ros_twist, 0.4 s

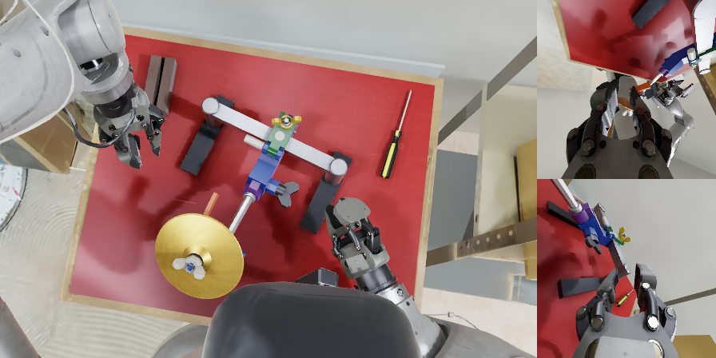R 336 -63 132, 82 57 3, 31 -49 81, 29. L 373 236 209, -39 -26 -88, 46 -89 6, 17. Camera 179 26 1255, 16 2 -99, 13 -99 0

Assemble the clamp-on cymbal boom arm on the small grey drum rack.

right_twist: {linear: {x: 0.048, y: -0.046, z: -0.030}, angular: {x: 0.34, y: 0.44, z: -0.46}}
right_gripper: {position: 0.030}
left_twist: {linear: {x: 0.000, y: 0.000, z: 0.000}, angular: {x: 0.00, y: 0.00, z: 0.00}}
left_gripper: {position: 0.016}
